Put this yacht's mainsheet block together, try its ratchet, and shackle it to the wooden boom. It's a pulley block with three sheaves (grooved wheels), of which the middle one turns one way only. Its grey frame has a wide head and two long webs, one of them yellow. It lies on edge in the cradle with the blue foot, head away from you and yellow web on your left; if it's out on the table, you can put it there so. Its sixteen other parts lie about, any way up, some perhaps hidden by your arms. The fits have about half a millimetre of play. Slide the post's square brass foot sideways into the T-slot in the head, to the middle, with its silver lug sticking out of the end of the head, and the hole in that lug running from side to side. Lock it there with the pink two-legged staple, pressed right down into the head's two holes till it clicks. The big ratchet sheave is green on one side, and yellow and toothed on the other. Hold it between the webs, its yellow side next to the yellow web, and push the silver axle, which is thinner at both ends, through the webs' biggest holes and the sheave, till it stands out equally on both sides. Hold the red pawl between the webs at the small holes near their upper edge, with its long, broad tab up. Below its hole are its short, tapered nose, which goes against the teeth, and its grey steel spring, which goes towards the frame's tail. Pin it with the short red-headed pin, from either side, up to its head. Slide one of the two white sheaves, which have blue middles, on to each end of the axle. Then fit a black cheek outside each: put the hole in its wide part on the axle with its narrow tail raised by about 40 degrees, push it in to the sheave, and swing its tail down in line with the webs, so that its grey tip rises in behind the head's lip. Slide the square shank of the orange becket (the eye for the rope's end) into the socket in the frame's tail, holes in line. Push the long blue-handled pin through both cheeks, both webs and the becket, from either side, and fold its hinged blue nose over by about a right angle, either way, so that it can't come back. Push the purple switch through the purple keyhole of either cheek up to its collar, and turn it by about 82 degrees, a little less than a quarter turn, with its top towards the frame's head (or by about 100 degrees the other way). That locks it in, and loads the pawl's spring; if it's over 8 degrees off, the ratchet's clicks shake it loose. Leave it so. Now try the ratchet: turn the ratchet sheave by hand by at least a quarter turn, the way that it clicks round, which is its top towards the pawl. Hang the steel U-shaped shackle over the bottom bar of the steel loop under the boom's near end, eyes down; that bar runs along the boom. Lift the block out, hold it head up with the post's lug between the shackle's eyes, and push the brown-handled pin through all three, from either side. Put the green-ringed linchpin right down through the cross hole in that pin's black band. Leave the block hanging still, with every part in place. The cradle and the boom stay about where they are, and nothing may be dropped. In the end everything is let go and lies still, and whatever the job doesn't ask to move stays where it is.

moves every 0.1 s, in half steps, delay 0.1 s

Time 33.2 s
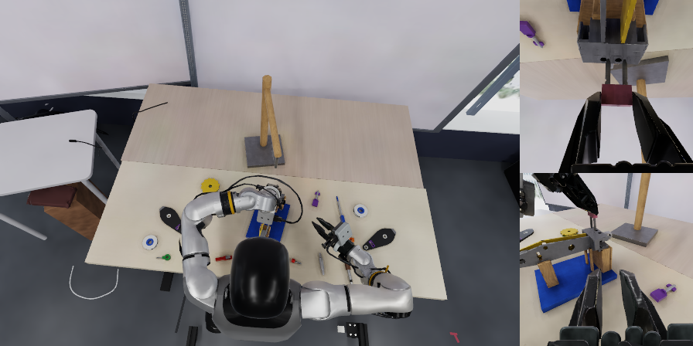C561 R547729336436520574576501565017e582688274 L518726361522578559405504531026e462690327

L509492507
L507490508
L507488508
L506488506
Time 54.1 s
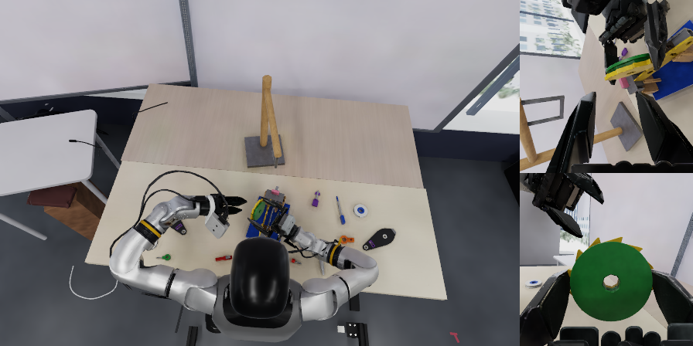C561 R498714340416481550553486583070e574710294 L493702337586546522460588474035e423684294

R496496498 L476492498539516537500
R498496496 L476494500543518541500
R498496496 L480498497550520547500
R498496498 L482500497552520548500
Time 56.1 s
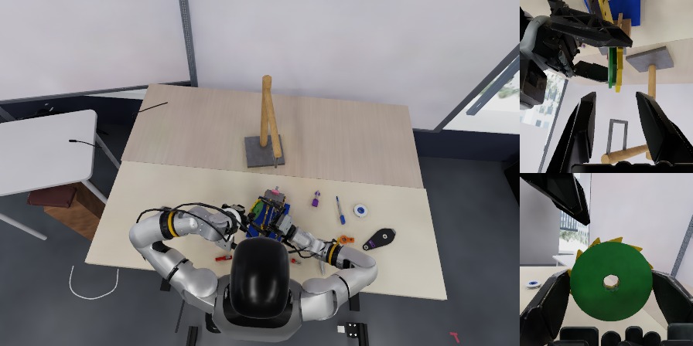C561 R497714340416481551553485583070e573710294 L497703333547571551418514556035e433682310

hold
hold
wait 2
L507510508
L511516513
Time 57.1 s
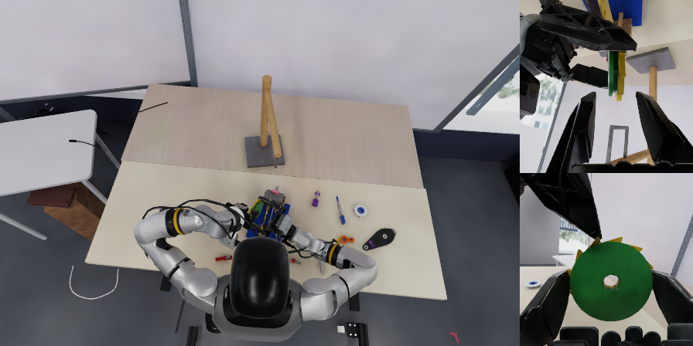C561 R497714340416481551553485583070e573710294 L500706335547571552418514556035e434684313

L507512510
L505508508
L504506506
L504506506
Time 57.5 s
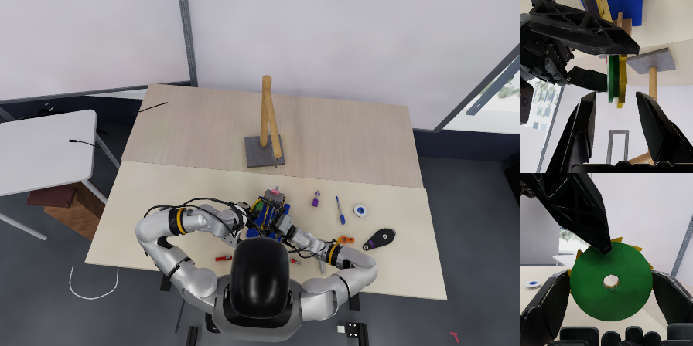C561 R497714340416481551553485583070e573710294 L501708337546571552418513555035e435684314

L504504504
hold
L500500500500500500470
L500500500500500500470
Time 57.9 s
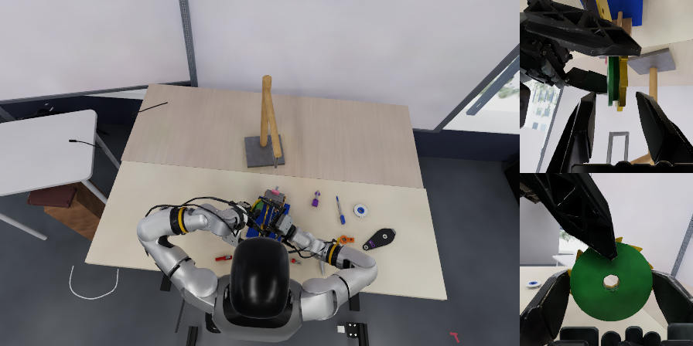C561 R497714340416481551553485583070e573710294 L501709338546572552418513555028e436685314

L500500500500500500484
L500500500500500500493
L500500500500500500493
L500500500500500500493
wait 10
L477460490
L452422479
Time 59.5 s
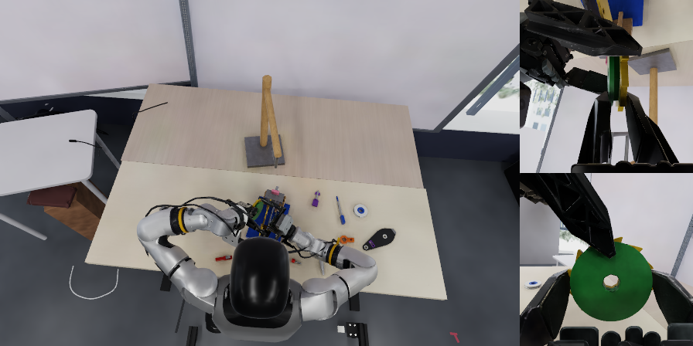C561 R497713340416481550553485583070e573710294 L501708337547572552418514555013e435684314

R502506502 L434392473
R511532515493508488490 L426384475
R520556529485516483490 L500500500500500500490
R524560528485516483490 L500500500500500500490
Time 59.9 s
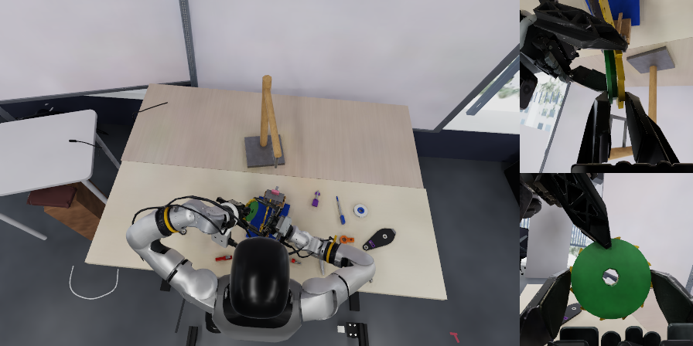C561 R495708337415474545550484585070e572710296 L494696334547573550418514556008e432679309

R507522510494506494490 L532544500496506500500
L504504504502500502505
L502504502500500502505
L500504498498500500505
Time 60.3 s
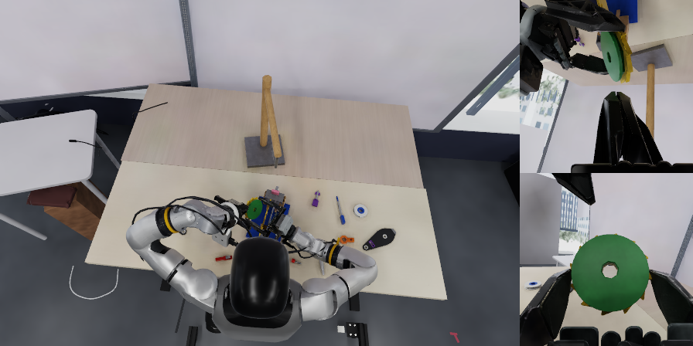C561 R497714340416481551553485583070e573710294 L496699334547573549419514557000e432679309

L500502500500500500505
L500500500500500500505
L500500500500500500505
L500500498500500500505
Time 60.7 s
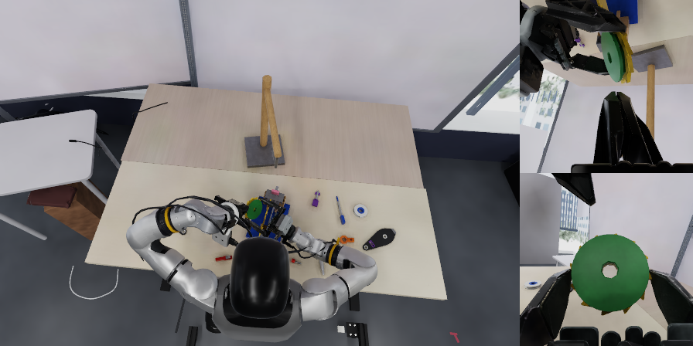C561 R497714340416481551554485583070e573710294 L496699334547573549419515557000e432679309

L500500498500500500505
R516492499500500504490 L502478504501500488534
R530486500501500508490 L505456510500502476534
R552476500499500518490 L503476516502500470520
R565468505500500524490 L503514516502500470500
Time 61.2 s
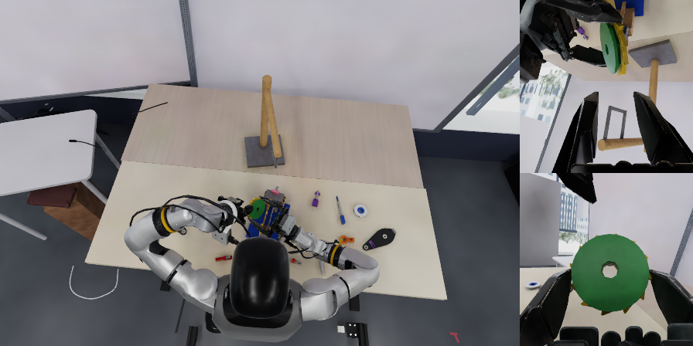C561 R500713340416479551554487583070e574710293 L497696335553569549420521557032e431679307

R527480510500500528490 L501528514506500477500
R483494513500500528490 L505516508509502485500
R463506511499500520490 L504502504509502491500
R473510510501502510490 L502498502506500496500
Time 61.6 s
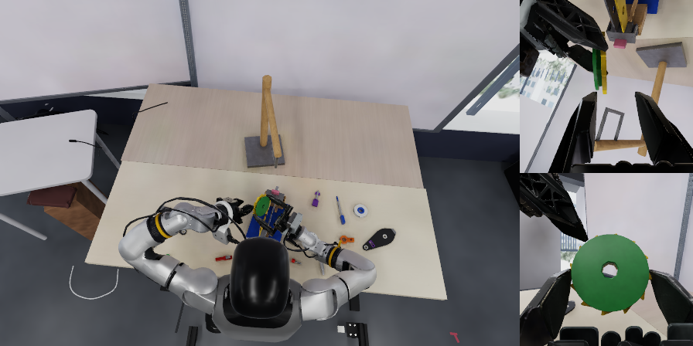C561 R502710341420466550554497584070e573713293 L497700337561562549424531557033e427683303

R488506507 L500496502
R496504502
hold
hold
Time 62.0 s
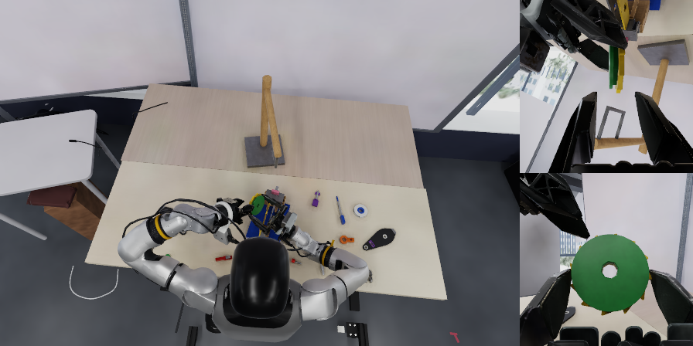C561 R499711342422464551555499584070e569717294 L497700337562560550424531557033e427683303

hold
hold
hold
L506508506
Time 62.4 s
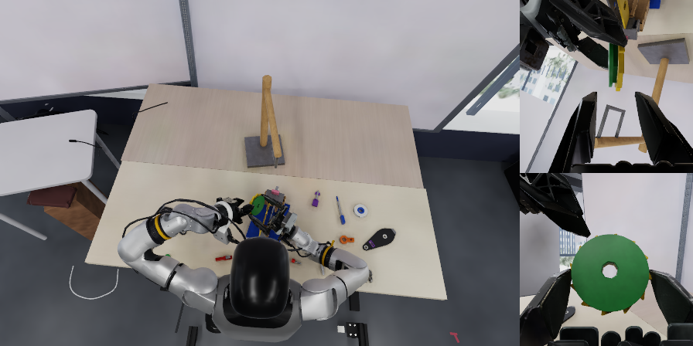C561 R499711342422464551555499584070e569717294 L497700337562560550424531557033e427683303

L511514511
L513518513
L511516511
L507510510
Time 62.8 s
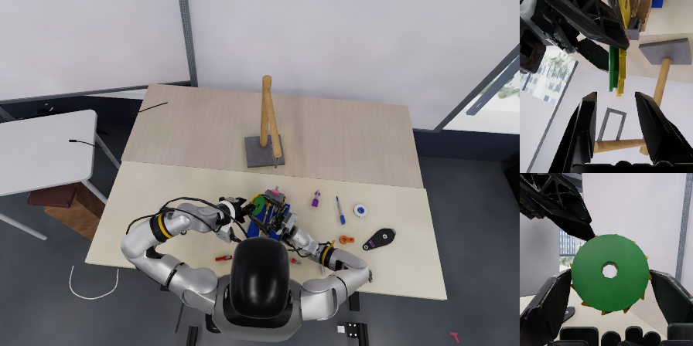C561 R499711342422464551555499583070e569717294 L499701339563560550424531558033e428685305

L507510510
L509510511
L507508508
L505508508
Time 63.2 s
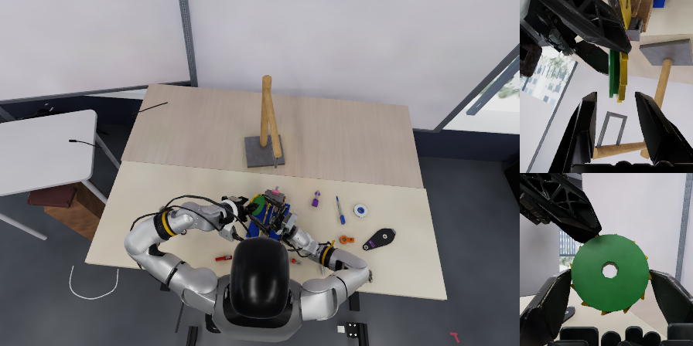C561 R499711342422464551555499583070e569717294 L500703340563560550424531557033e429686307

L505508508
L504506506
L502504504
L502502502498498502472
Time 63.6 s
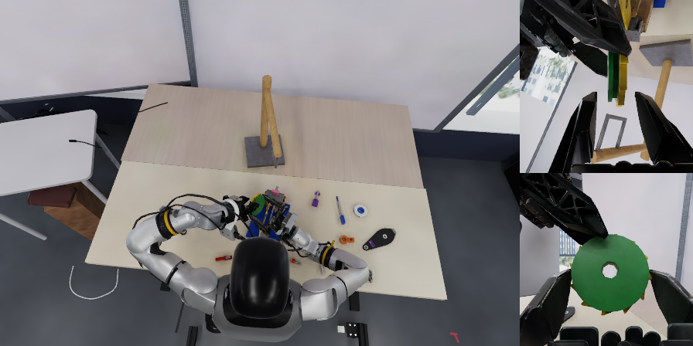C561 R499711342422464551555499583070e569717294 L501704341562560550424531557033e430687308

L502502500498500502472
L502500500498500500484
L500500500498500500493
L500500500498500500493
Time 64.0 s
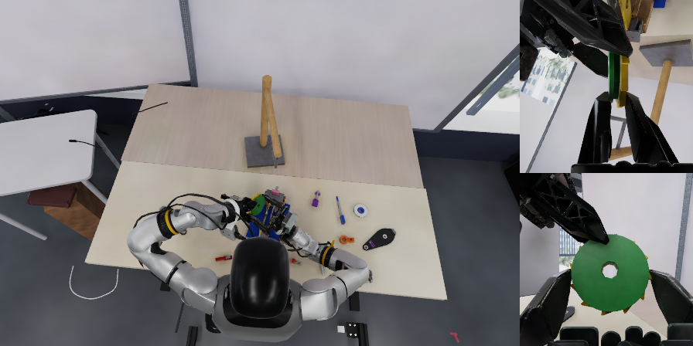C561 R499711342422464551555498583070e569717294 L501704341562560550424531557013e430687308

L500500500500500500493
hold
hold
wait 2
R500500500500500500514
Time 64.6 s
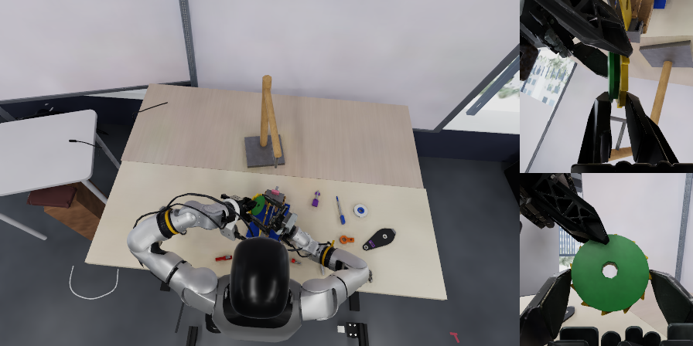C561 R499711342422464551555498583070e569717294 L501704341562560550424531557013e430687308

R500500500500500500510
R500500500500500500506
hold
hold
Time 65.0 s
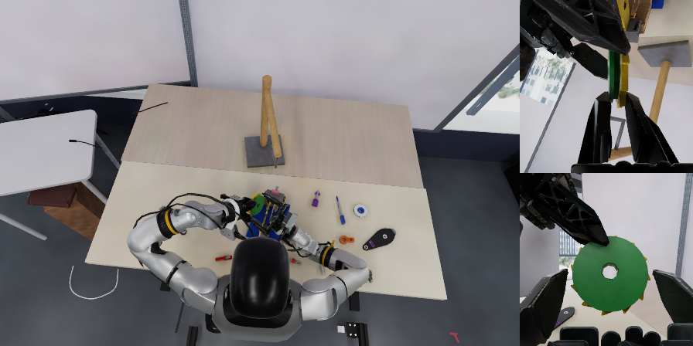C561 R499711342422464551555499583078e569717294 L501704341562561550423531557013e430687308

hold
R508504495
R515508491
R531516480
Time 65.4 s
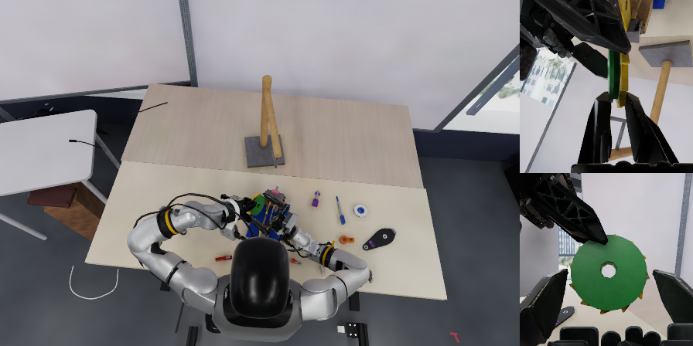C561 R500711342422464552556499583078e570717293 L501704341562561550424531557013e430687308

R538520471
R549530460492508495460 L508508505497494508490
R555538452485516491460 L519514509493490517490
R567550435471528484467 L537528515486480533490
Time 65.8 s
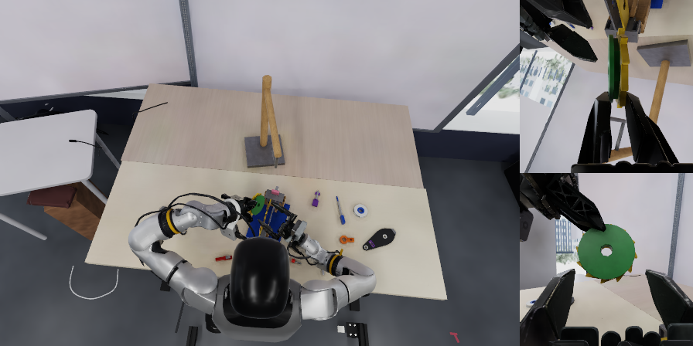C561 R508716337423468556559500581055e574715286 L502705341560562551422529556013e433687311

R575558424462536481486 L544544523479472544490
R582564414458542479495 L544550525477470548490
R582566412456544477500 L530550530479466548490
R586568412456546477500 L522540524485472539490e584460522
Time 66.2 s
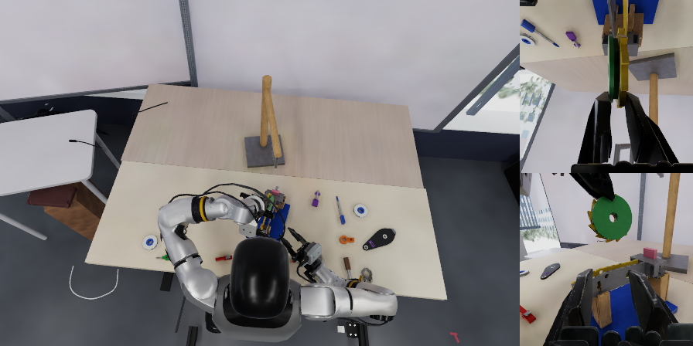C561 R524729324438495578578508562032e581706272 L512711344537578550411514544013e449684323

R588568411456546477500 L518534521488478531490e567460509
R590572409454548475500 L503530516493484519490
R593576407452548473500 L500530506495492510490
R586576412454544475500 L496512504
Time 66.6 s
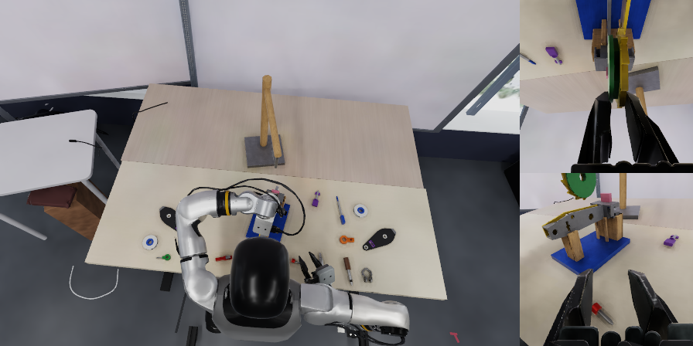C561 R541742309466525590594508533032e582697263 L515717347518586548406501534013e461679325

R580570416456538477500 L500504502e504472494
R559554434465528485500 Le501464490
R546544445471522488500
R525528462481514493500 L498504498
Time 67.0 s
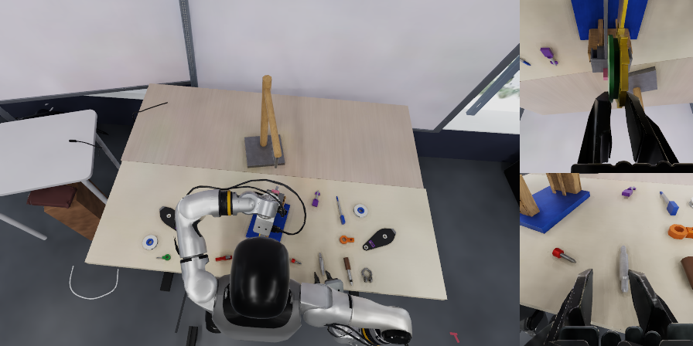C561 R553751299489546588599501512032e581695260 L515718348516586549405499533013e461677325

R512518471486506497500
R504512478490502499500 L500496498
R502512478490500499500
R500510478490500499500
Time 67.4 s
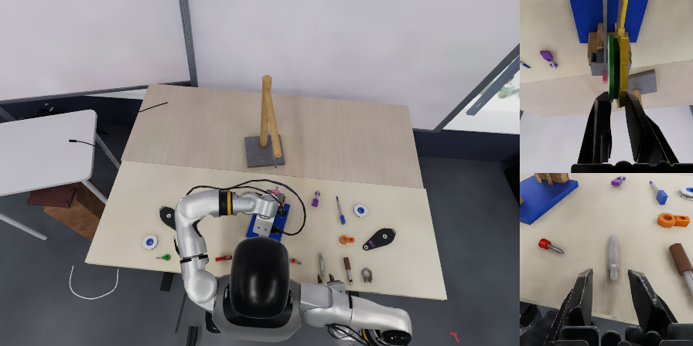C561 R556753297494548587600500507032e581696259 L515719347516586548405499533013e461676325

R500510478490500501500
R499508484492500501500
R499504490
R502502494
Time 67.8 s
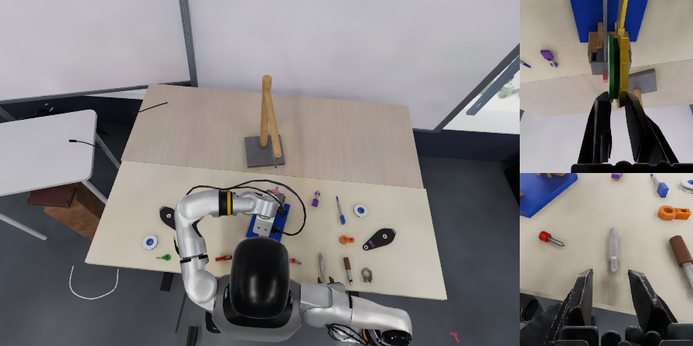C561 R556754295494551586600500507032e581695259 L515718347516586548405499533013e461676325

hold
hold
hold
R503514516500502500500 L502504504
R506528530500506500500 L504506504500500498490
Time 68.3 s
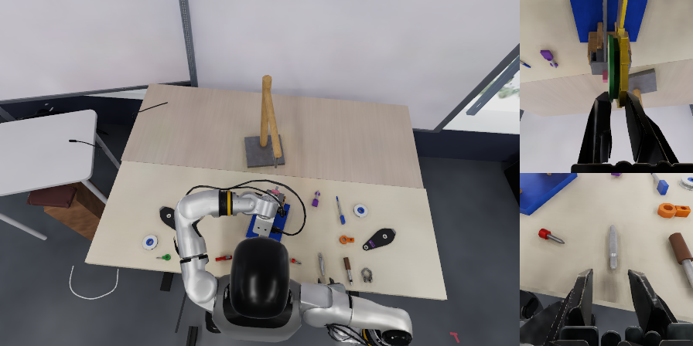C561 R556754295494552585600500507032e581696259 L515718347516586548405499533013e461676325

R506530532 L502508504
R506526522 L502508504
R503518516 L500508504e502486496
R501514514 L500506502e504480494
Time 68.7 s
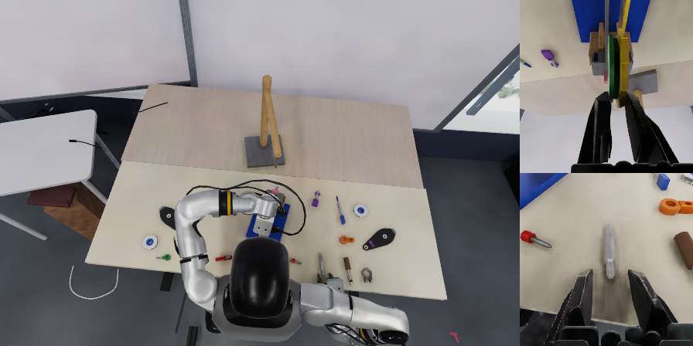C561 R557759299496552585600500504032e581699260 L515719348517586548406500533013e461676324

R499508508 L498504500
R498504504 L498506498
R498500502502500500468
R500500504502500500468
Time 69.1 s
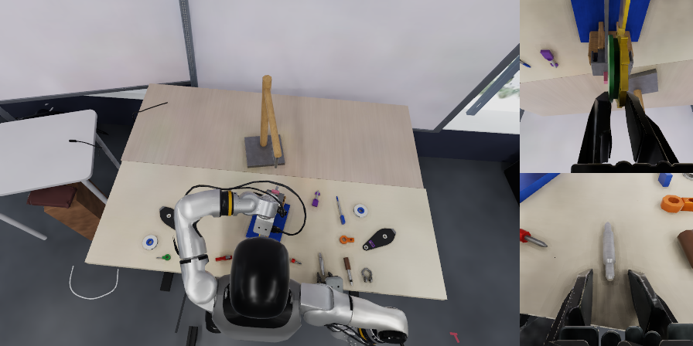C561 R557760300497553585600500504025e581700260 L515719348517586548406500533013e462673324

R500500504502500500482
R498500504500498500493
R498498502500498500493
R500500502500500500493
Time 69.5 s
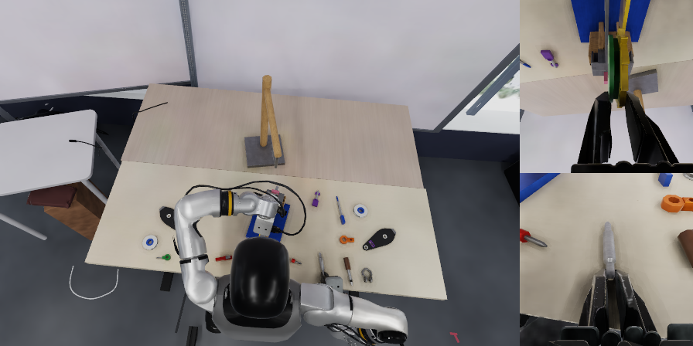C561 R557760301497553585600500504007e581700260 L515719348517586548406500533013e462673324

R500488496
R499476490
R497478490
R496476496
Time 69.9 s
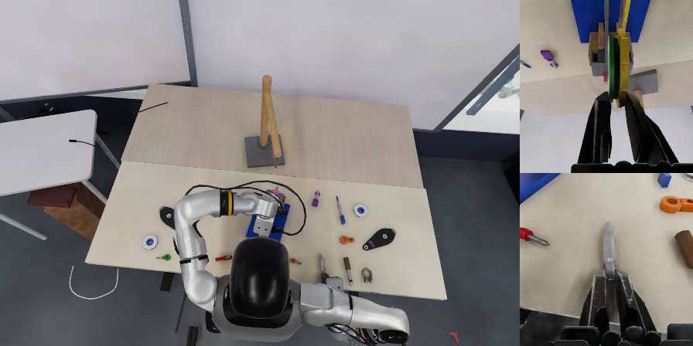C561 R557759299497553584600499505007e581698260 L515719348517586548405500533013e462673324

R498476500
R498476500
R496478500
R496480498 Le502486494
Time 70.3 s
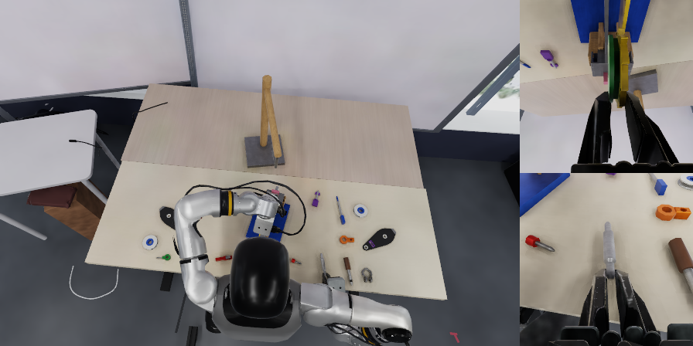C561 R557755299496553585600499505007e581695261 L515719348517586548405500533013e462673324

R498480498 Le502486494
R498480500
R498484500
R496490500
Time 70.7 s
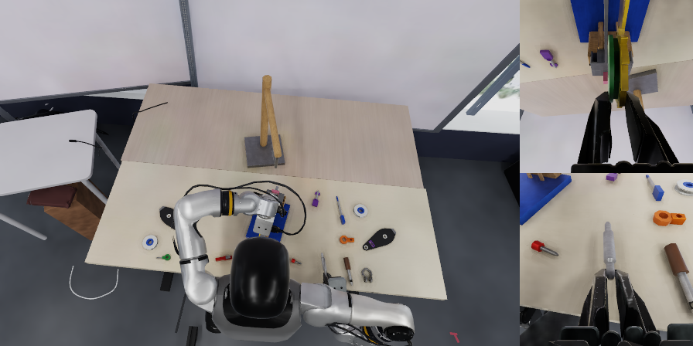C561 R557752298496553585600499505007e582693261 L515719348516586548405500533013e462672323

R498494500
hold
hold
hold
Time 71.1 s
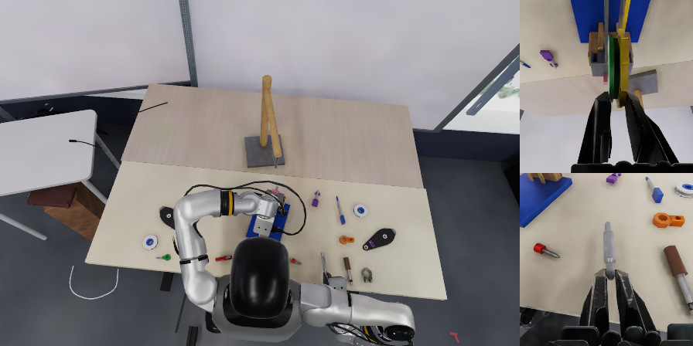C561 R557751298496553585600500505007e582692262 L515720348516586548405500533013e462672323

hold
hold
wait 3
R491494517510492493493
R484486531519484487493
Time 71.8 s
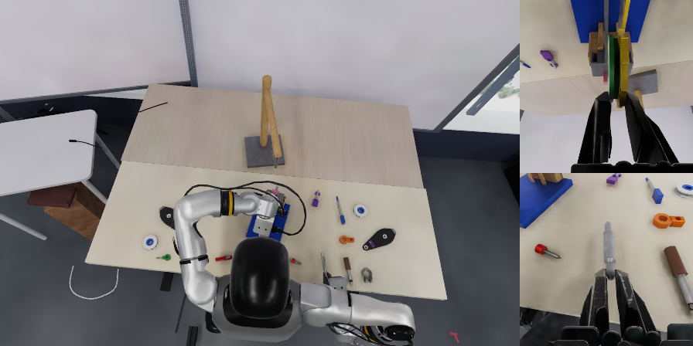C561 R557751299496552585600500505007e582692262 L515720348516586548405500533013e462672323

R470476554534472475493 L500506500
R463470569544464469493 L500510500
R458466579550460464493 L498510502
R460466579549460462493 L496512502
